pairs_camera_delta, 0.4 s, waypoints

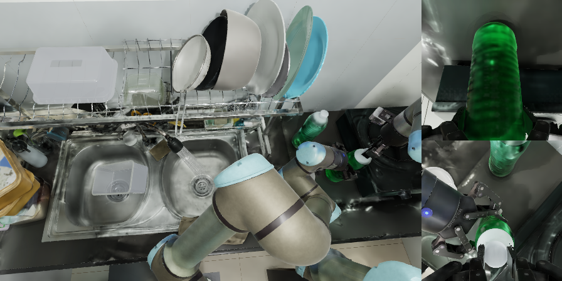R 547 38 855, -4 45 89, 70 -62 34, 31. L 542 87 954, 78 14 61, -17 -89 43, 74. Camera 1030, 4 -45 -89

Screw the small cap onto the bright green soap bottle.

R: position x=+1 y=+0 z=-3 rotation rx=-0.5 ry=+4.0 rz=+9.2 grip=-16 | L: position x=-1 y=+0 z=+2 rotation rx=-0.1 ry=-0.3 rz=-0.1 grip=-19
